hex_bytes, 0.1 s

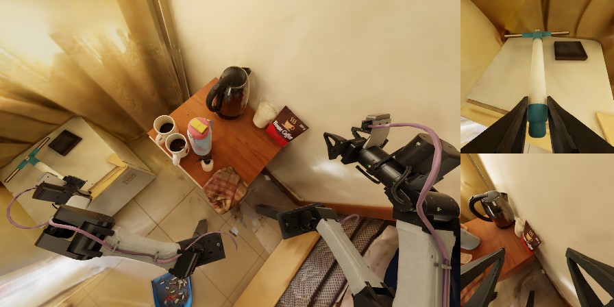R 381 423 178, -18 55 81, 98 -1 22, 90. L -640 820 52, -71 61 35, 48 5 88, 27. Camera 743, 11 96 24, 99 -11 0

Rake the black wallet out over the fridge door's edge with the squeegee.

80080080080080080000084780E84A7F57E5810FFF
